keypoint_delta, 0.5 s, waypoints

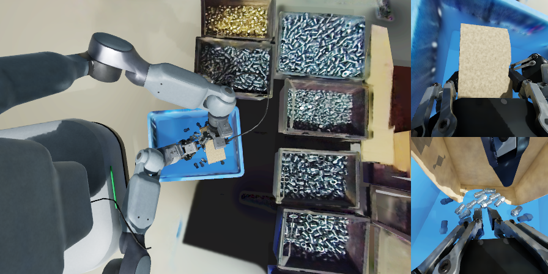R -27 1036 45, 59 78 22, 35 0 -94, 14. L 29 971 39, -8 88 -47, -95 -21 -24, 79. Camera 1058, 0 100 8, 100 0 0

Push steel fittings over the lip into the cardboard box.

R491478499496502506502502486 L498502499504501503496499501
